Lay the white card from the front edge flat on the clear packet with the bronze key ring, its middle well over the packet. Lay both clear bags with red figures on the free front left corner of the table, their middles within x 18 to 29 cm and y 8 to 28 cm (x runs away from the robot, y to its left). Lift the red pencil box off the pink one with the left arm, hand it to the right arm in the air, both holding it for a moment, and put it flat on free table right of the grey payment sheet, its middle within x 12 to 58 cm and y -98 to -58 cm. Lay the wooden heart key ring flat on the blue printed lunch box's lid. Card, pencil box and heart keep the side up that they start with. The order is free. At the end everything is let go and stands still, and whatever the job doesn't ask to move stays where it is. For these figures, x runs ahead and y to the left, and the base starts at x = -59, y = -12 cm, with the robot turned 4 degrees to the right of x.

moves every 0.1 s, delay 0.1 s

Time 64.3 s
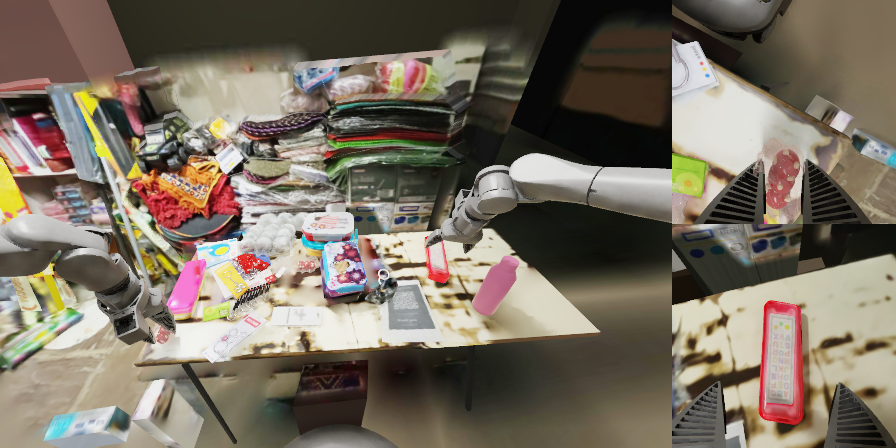C537 R590642403510589544598499480110e618547292 L382668339493599512416500446039e381524270 E500536

L497508497
L497504498e502496505
L498502498e502496504
L498497505
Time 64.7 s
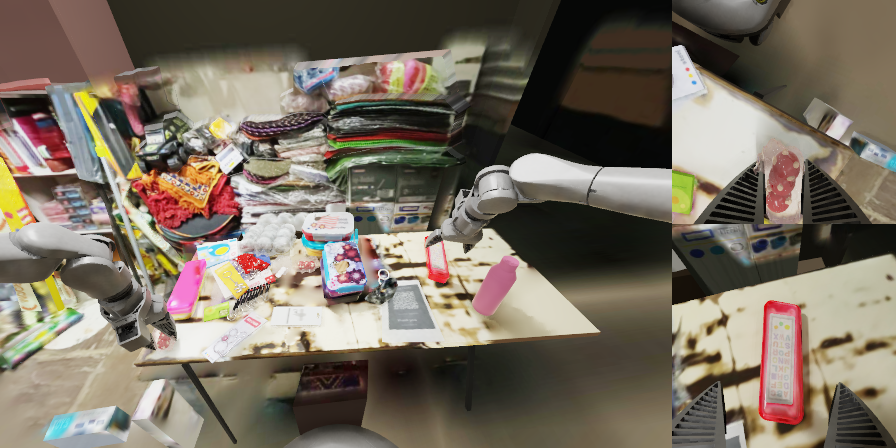C537 R590642403510589544598499480110e618547292 L382670337493599511416500446038e382525272 E500536

L499499503
hold
L499501498
hold
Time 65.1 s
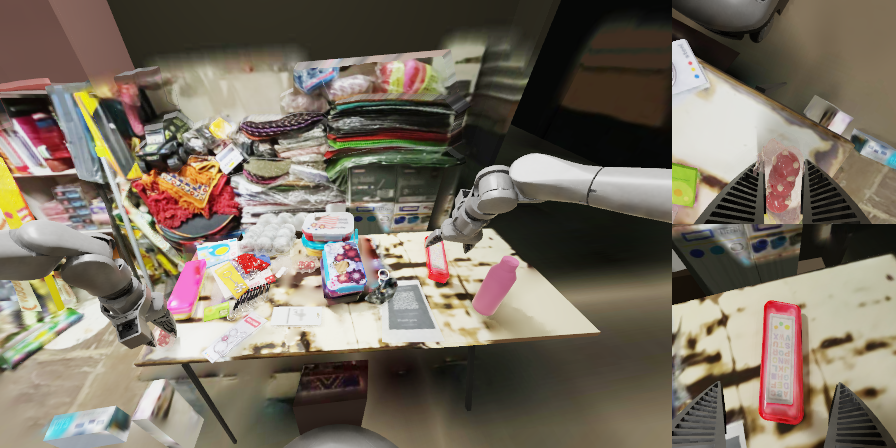C537 R590642403510589544598499480110e618547292 L382670338492599511416500446038e382524272 E500536

hold
hold
hold
L500500500500500500534
L500500500500500500534
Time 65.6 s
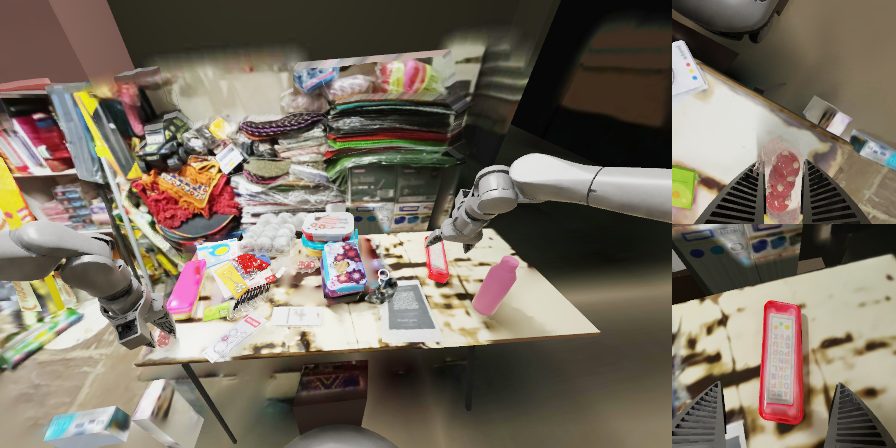C537 R590642403510589544598499480110e618547292 L382670338492599511416500446052e382524272 E500536

L500500500500500500519
hold
hold
hold
